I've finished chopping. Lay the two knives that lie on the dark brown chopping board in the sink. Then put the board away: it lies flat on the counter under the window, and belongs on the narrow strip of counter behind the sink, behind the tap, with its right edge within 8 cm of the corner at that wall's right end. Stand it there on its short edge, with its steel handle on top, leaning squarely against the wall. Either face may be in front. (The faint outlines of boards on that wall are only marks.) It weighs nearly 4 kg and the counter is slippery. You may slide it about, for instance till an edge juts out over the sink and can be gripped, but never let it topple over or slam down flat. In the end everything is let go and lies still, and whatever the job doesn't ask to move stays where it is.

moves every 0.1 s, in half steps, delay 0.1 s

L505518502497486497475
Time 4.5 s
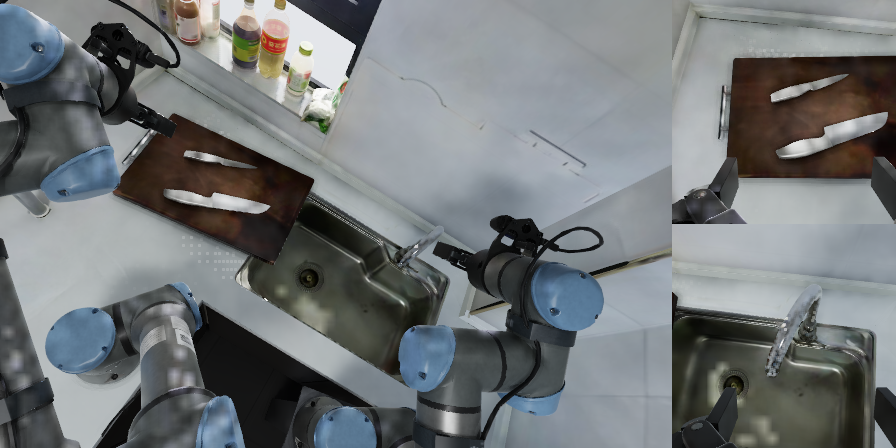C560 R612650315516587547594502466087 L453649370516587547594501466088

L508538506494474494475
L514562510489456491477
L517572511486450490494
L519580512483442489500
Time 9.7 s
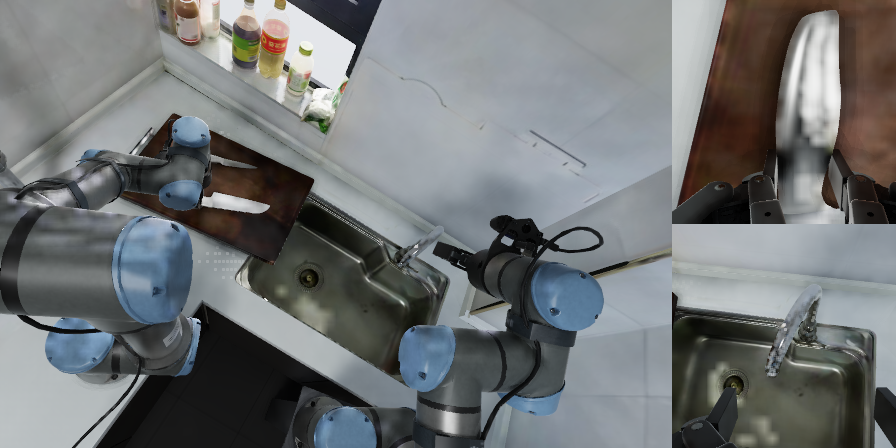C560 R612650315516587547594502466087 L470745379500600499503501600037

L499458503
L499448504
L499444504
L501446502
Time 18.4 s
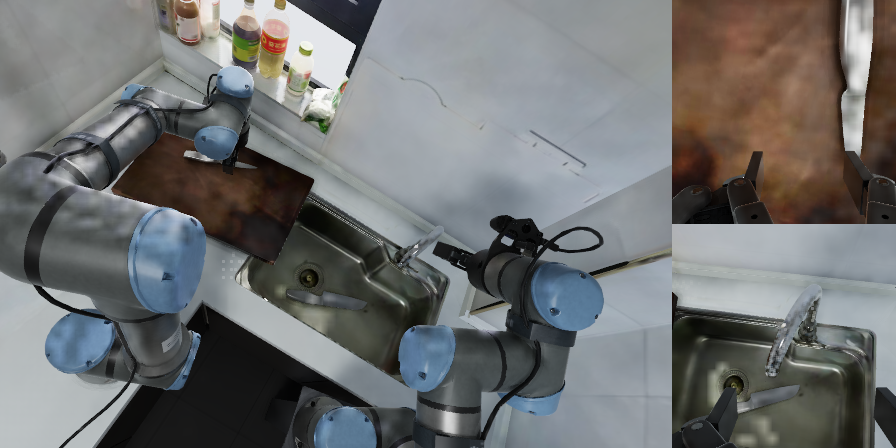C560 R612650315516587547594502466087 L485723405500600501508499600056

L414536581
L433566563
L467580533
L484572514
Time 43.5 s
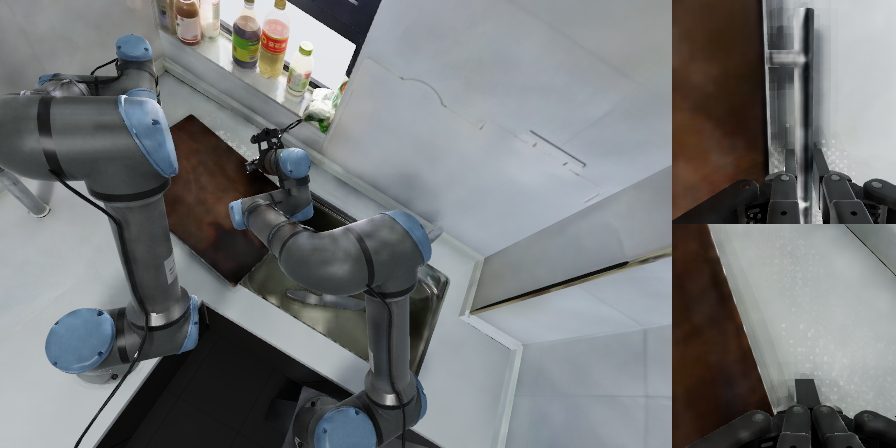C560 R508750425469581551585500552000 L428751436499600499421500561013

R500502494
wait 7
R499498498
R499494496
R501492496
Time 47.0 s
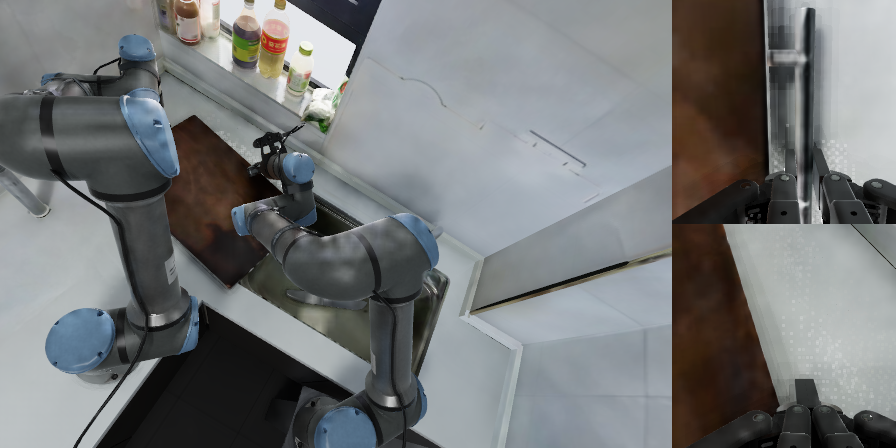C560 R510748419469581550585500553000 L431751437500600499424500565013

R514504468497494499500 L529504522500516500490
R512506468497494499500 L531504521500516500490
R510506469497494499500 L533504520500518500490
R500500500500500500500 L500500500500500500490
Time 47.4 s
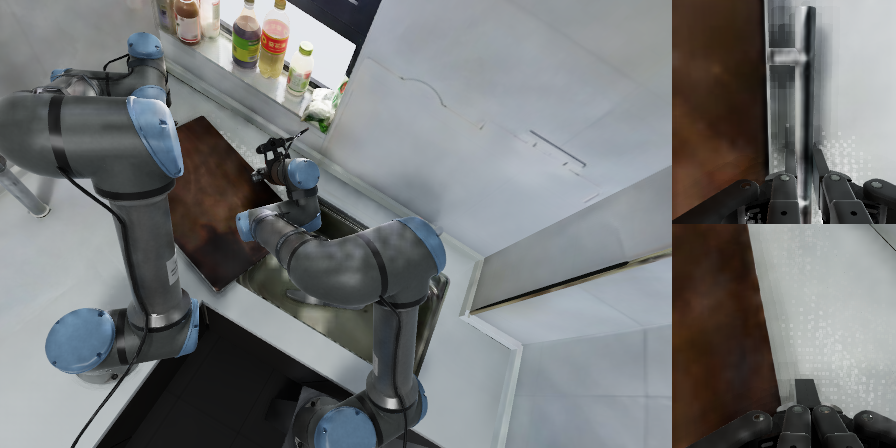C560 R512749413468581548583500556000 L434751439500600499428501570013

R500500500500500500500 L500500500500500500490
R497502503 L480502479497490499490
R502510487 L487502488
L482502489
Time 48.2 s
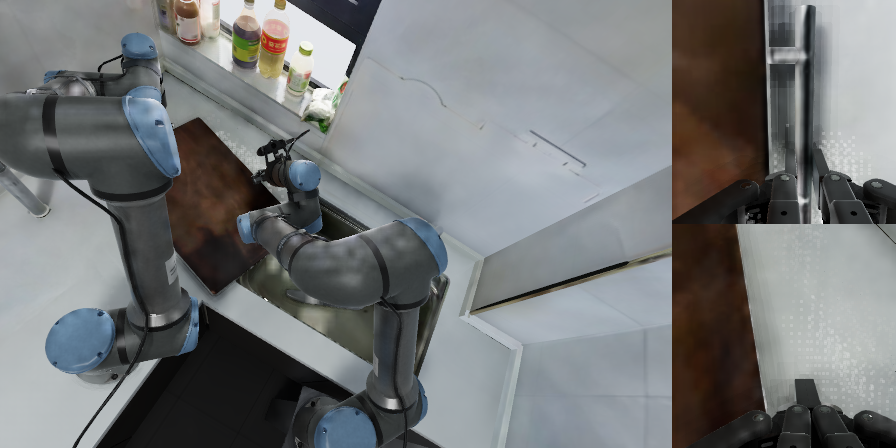C560 R512749413468581548583500556000 L432750438500600499429501570013

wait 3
R504502492500492500500
R509504484501484502500 L497502499
R518504473501470502500 L497500499
R524502466501462502500
R529500462501458502500 L496500499501500502490
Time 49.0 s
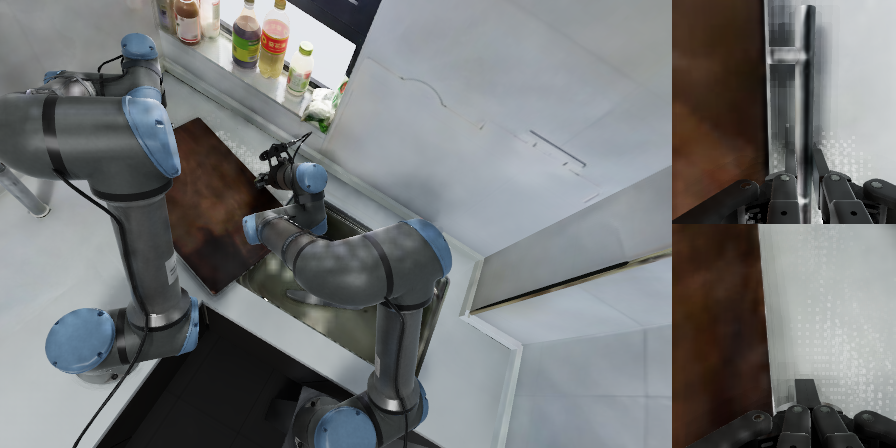C560 R514749409460581543573500569000 L432750437500600499429501570013

R531500462503458503500 L496500499
R529500467503464501500 L495498498
R526500470500468500500 L497498499503500501490
R517500477498480501500
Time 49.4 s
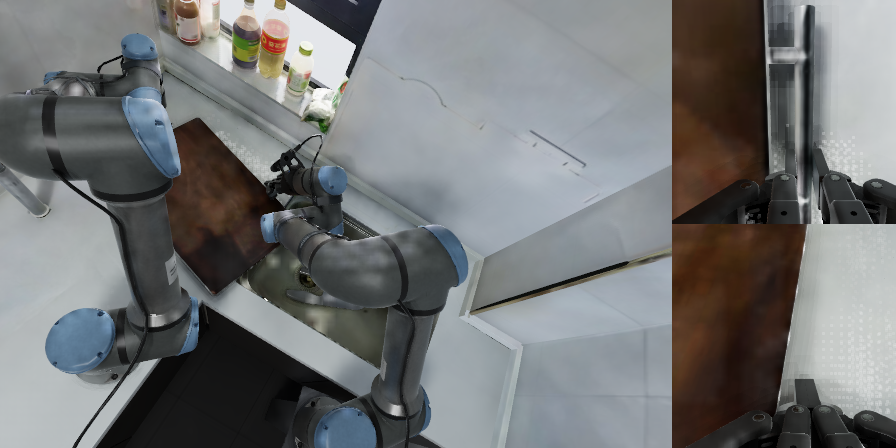C560 R519749402450580533554500584000 L431750437500600499429500570013

R512500481500488500500
R508500487
R508500487
R507500485 L501498502
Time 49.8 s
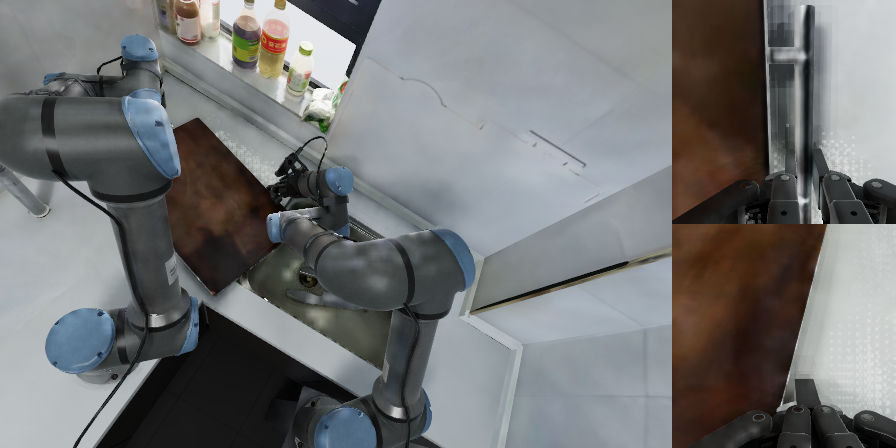C560 R521749399448580530550500587000 L431750437500600500429500570013

R509500482 L503498503500502500490
R508500480 L509498507500506500490
R507502478497498499500 L514498510500508500490
R507502477497496499500 L517500513500510500490
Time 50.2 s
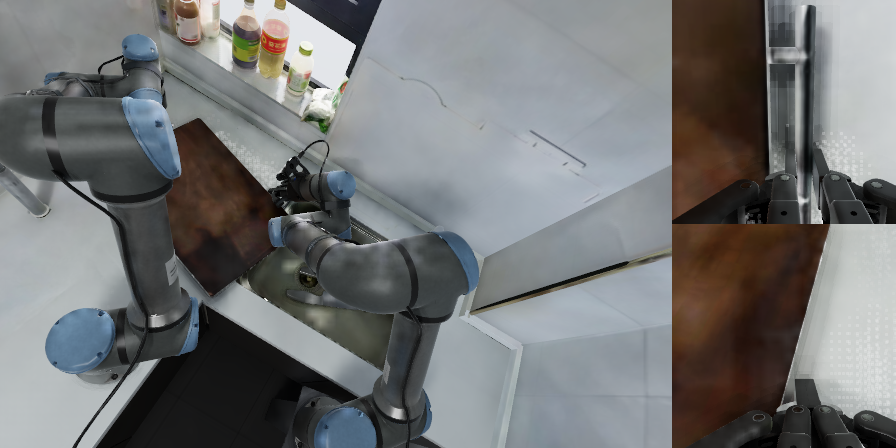C560 R522749396448580530550500587000 L433750438499600500431500572013

R506502475 L518502511500510500490
R505502473500496500500 L518502511500512500490
R505500473499496498500 L520502510500512500490
R503500473499494498500 L521502512500512500490
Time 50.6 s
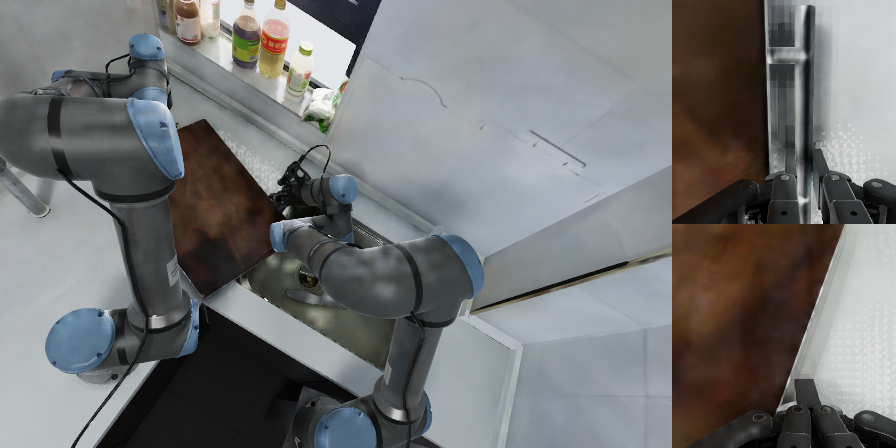C560 R523749391448581528547500588000 L436750439499600500436500577013

R503500473 L520502510500510500490
R502502474498496501500 L520502510500510500490
R502500474498496501500 L520502510500510500490
R502500474500494500500 L520502510500512500490
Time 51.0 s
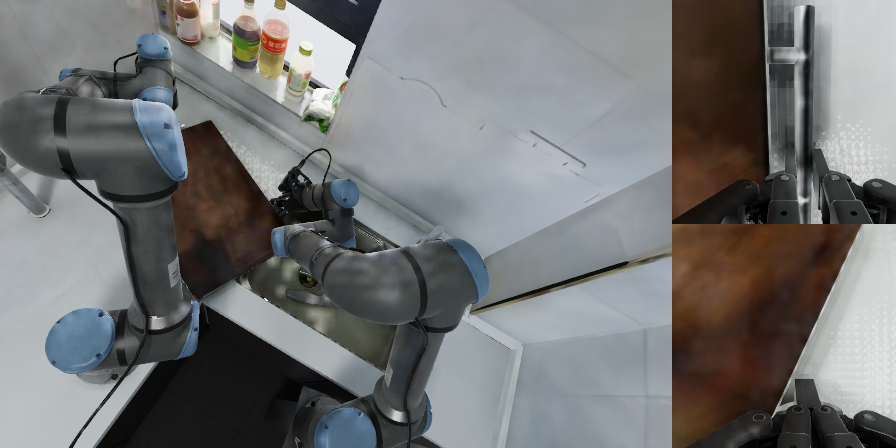C560 R524749387447581526545500589000 L440750441499600500441500581013

R503500472499494498500 L522502507500510500490
R501500472 L522500507500510500490
R501500472499496498500 L522502509500510500490
R499502473500494500500 L522502509500512500490
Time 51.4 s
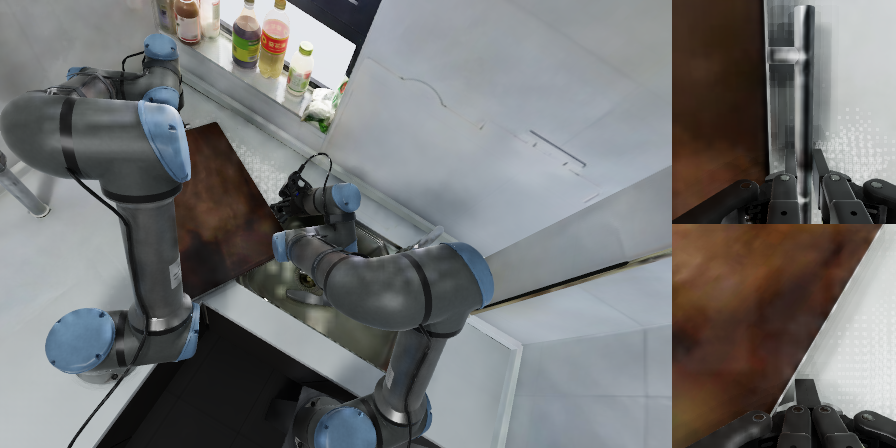C560 R524749382447581525542500591000 L444750442499600500446500584013

R499502473500494500500 L522502507500512500490
R497500473498494501500 L523502507500512500490
R499500473 L523502507500510500490
R497500473499494498500 L523502507500510500490
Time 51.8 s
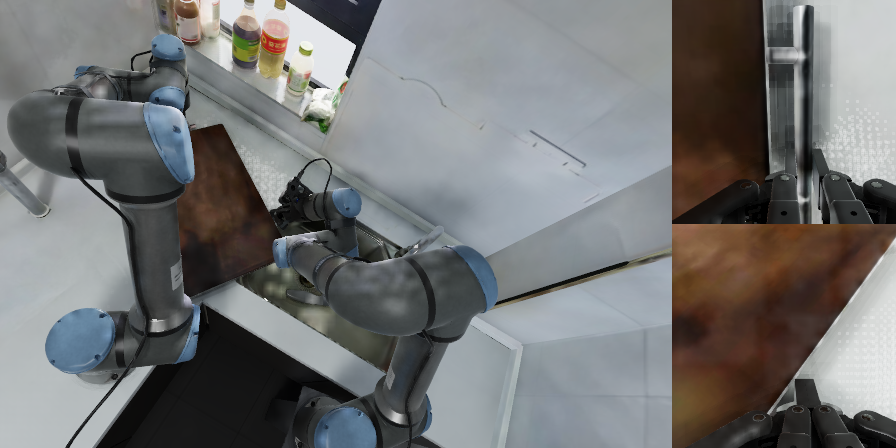C560 R524749377447582522539500592000 L448750443499600500452499588013

R496502472 L523502505500510500490
R497500473500494500500 L523502505500512500490
R496500472498494501500 L523502505500512500490
R495500472498494501500 L523502505500512500490
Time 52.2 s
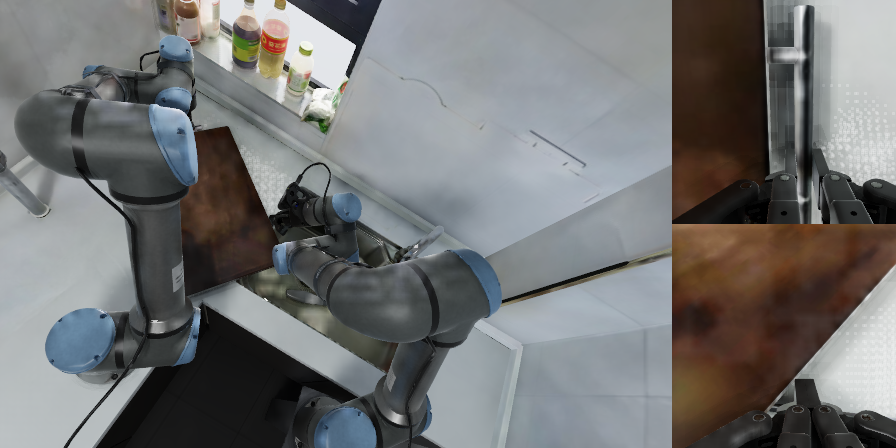C560 R523749372446582521536500593000 L452750444499600500458499591013

R496502472500494500500 L525502504500512500490
R495502472 L525502504500510500490
R495500472500494500500 L525502504499510498490
R493500473 L525502504499510498490
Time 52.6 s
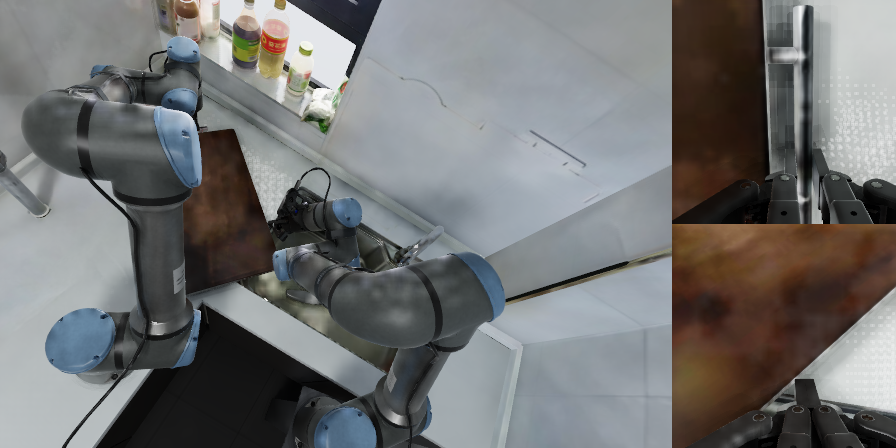C560 R523749368446582519533500594000 L456750444499600500464499593013

R493500473500494500500 L525502504500512500490
R493500473500494500500 L527502503500512500490
R493500473500492500500 L524502502498512501490
R493500473498492501500 L526502502500512500490
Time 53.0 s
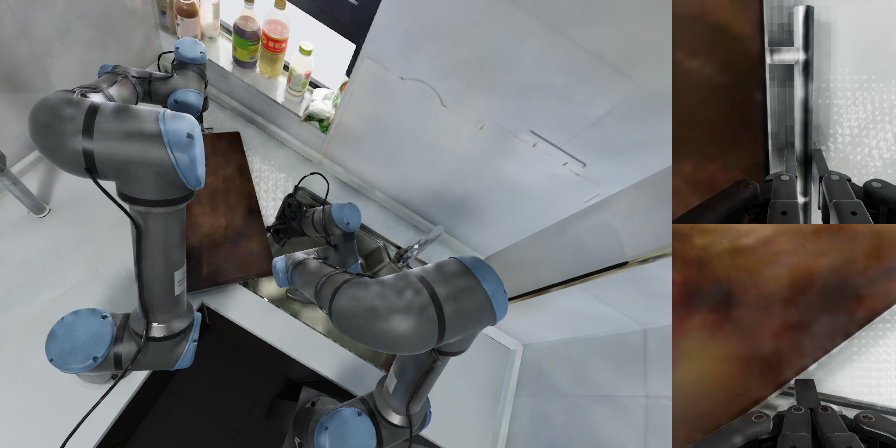C560 R522749363445582517529500596000 L460750445499600500471500596013

R490500472498494501500 L526502502500512500490
R492500477 L522504501500508500490
R492500484500496500500 L515502501500506500490
R497500492 L508504499
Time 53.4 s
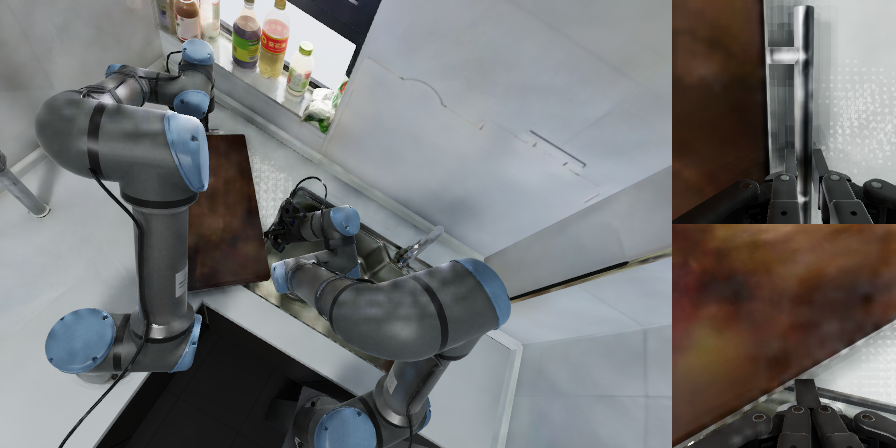C560 R521749359445582515527500596000 L464750445499600500477500597013

R497500497 L504504501
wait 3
R499500496 L504502499
R497500492 L508502499497504499490
R495500485500496500500 L515502499497506499490
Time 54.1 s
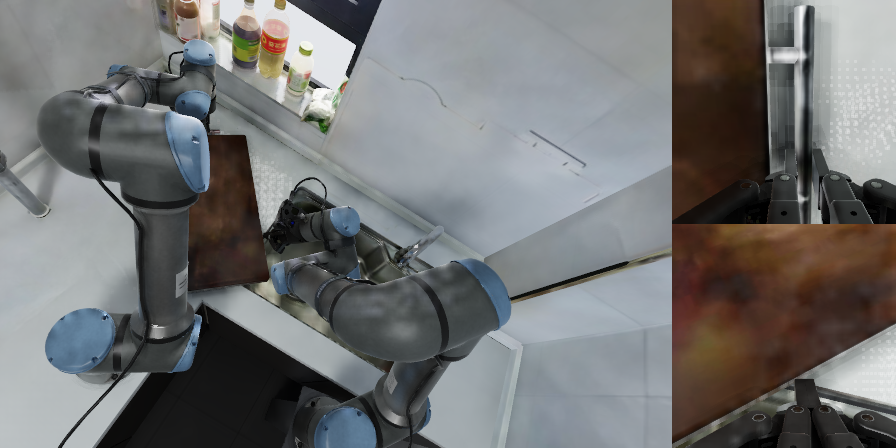C560 R520749358444582515525500597000 L465750445499600501478499598013

R491500480 L521502499498510501490
R490500476500492500500 L525502498500510500490
R489500474501494502500 L527504497500512500490
R489500474501492502500 L525504498500510500490
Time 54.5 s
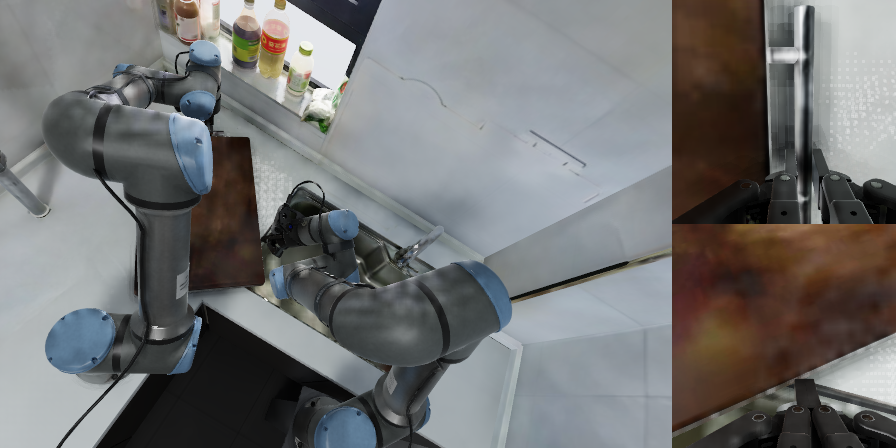C560 R519749354444582513522500598000 L468750444499600500484500599013

R487500475501494502500 L527502497500512500490
R485500476500492500500 L526502495500512500490
R487500475498492501500 L526504495499512498490
R487500475500492500500 L525504493500510500490
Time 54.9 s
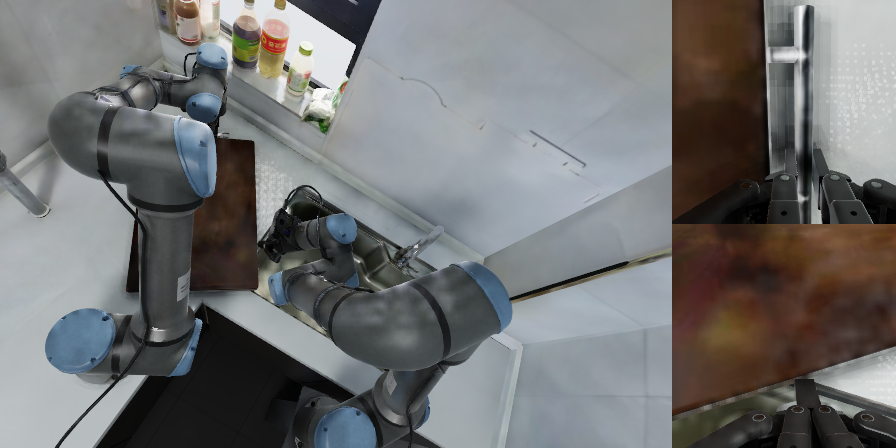C560 R517749350443581510518500598000 L473750444499600501491499600013

R487500475499494503500 L525504493500510500490
R500500500500500500500 L500500500500500500490
R500500500500500500500 L500500500
R503500503 L483500500498494501490
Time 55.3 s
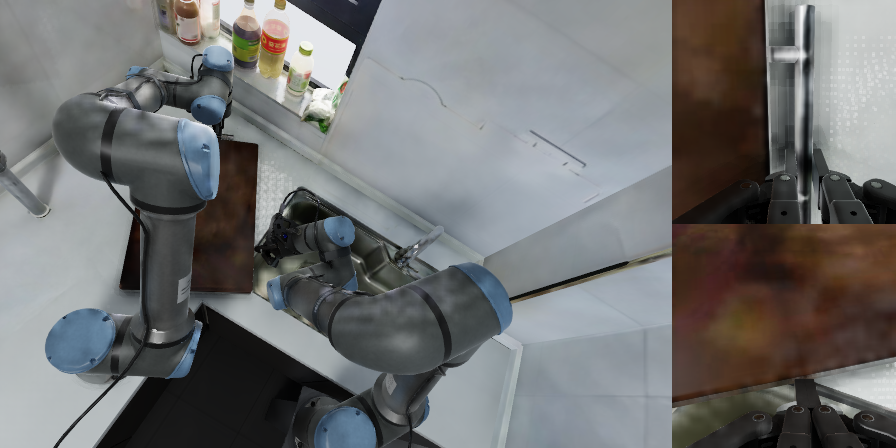C560 R516749348442581509516500599000 L474750444500600501493499600013

R498504494 L493500498
hold
hold
hold
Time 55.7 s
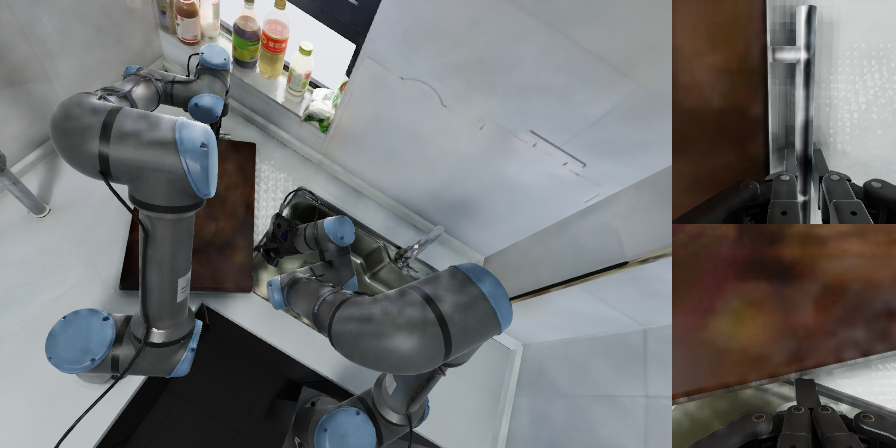C560 R515749347442581509515500599000 L473750444499600500492500600013

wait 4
R496498501
R492498503500502500500
R490498501 L502500499
R490500501 L504500499499502498490
R490500497 L506500498501504497490
R492500494499498503500 L508500499501506497490
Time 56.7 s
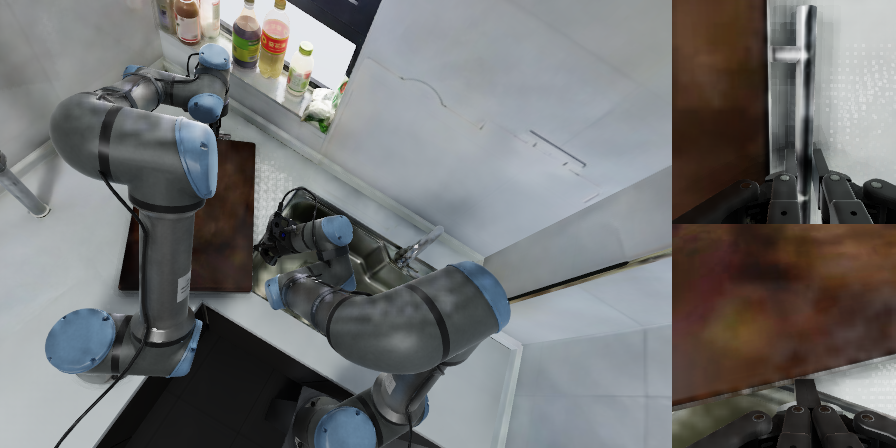C560 R514749348443581510516500599000 L473750444499600500493500600013

R495498491 L509500497
R497500491501496502500 L511500496499506498490
R499500490 L513500495
R497500491500496500500 L515500495499506498490
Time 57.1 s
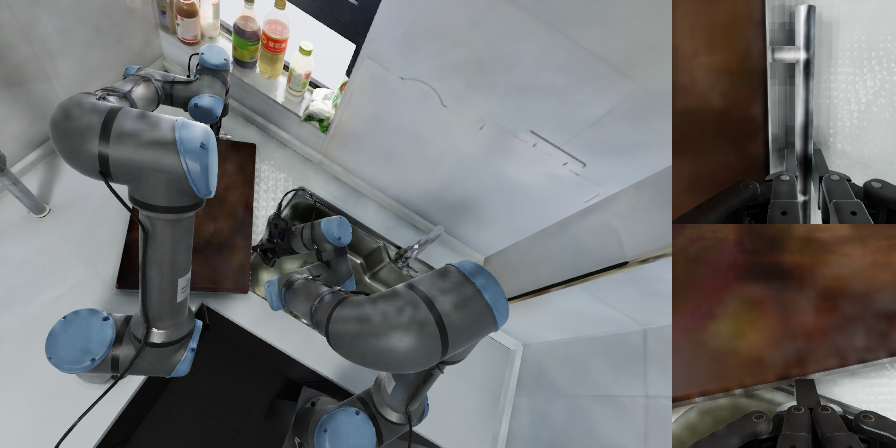C560 R513749347442581509515500599000 L474750443500600500496500600013

R493498486 L519500493500506500490
R492498482498494501500 L521500493500508500490
R488498479501494502500 L527500493500510500490
R487498475501492502500 L529500492500512500490
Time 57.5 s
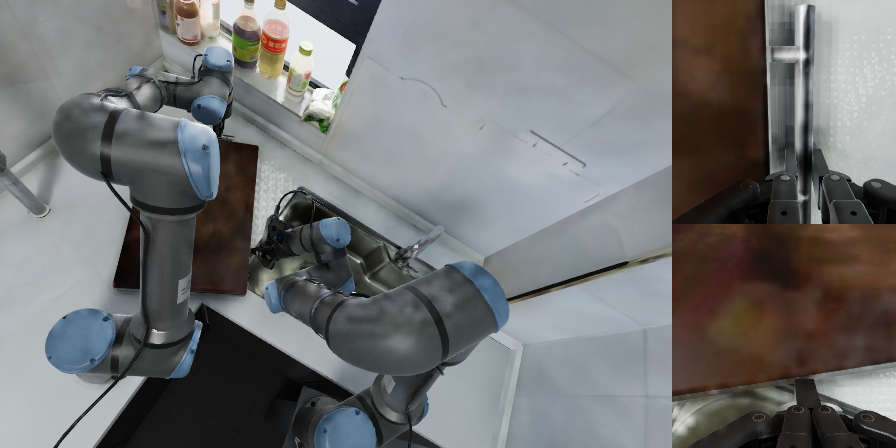C560 R512749344442581507512500599000 L477750443500600500500500600013

R484498474501492502500 L533500491500512500490
R484498474500492500500 L532500489500512500490
R484498474501492502500 L532502489499512498490
R484498474501492502500 L533502486499514498490
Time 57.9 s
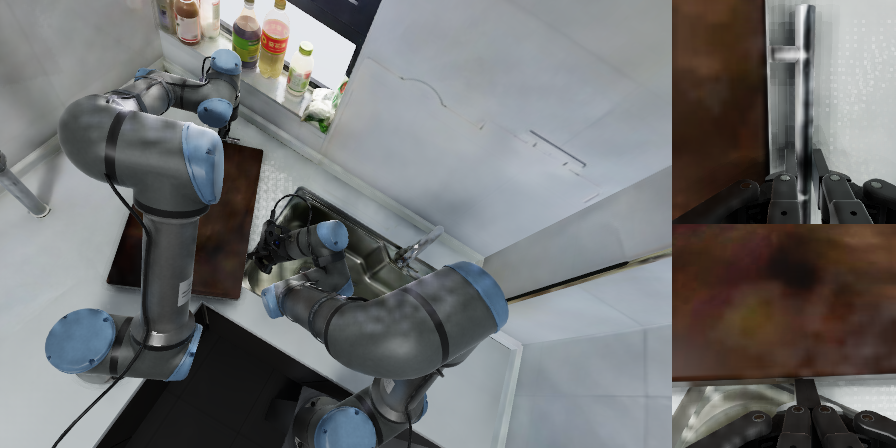C560 R509749340441581505508500600000 L482750441500600501507499600012

R486498473501492502500 L533502486499514498490
R486498473499494503500 L533502486500514500490
R486498473499494503500 L533500484500512500490
R485498476499494503500 L533502484500512500490
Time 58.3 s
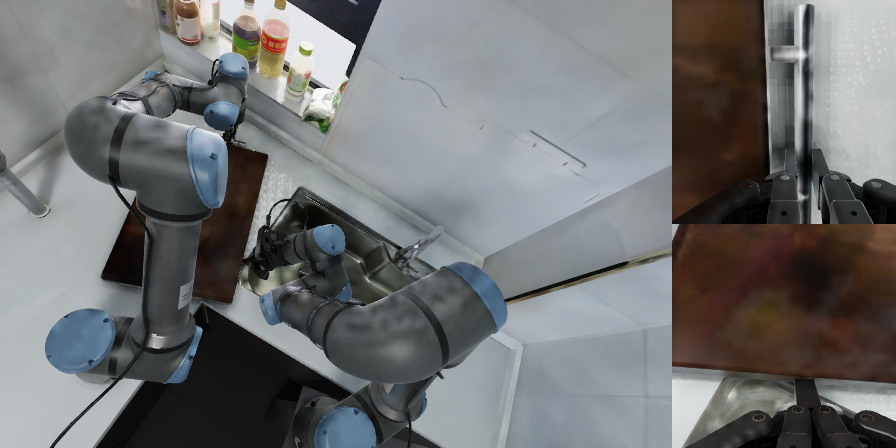C560 R507749335440580502504500600000 L487750440500600501515499599013

R483498476501492502500 L532502483498512501490
R483498476501492502500 L532502483498514501490
R481498477501492504500 L532502483497514499490
R483498476499492504500 L532502483499514498490
